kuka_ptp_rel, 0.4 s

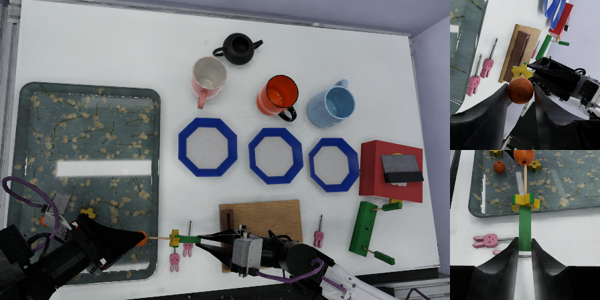R joints 57 108 39 60 -24 -5, 199 119 88, 15 98 -14, 99 -15 2, 13. L joints 30 74 36 -44 62 -16, 219 257 113, 50 -73 -47, 36 -32 88, 28. Camera 300 200 708, 15 -21 -97, -2 -98 21

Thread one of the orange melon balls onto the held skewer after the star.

R: GRIP(0.0)
L: PTP_REL {A1 -1.47, A2 -1.48, A3 -1.56, A4 2.78, A5 -0.20, A6 -3.02}
L: GRIP(16.3)
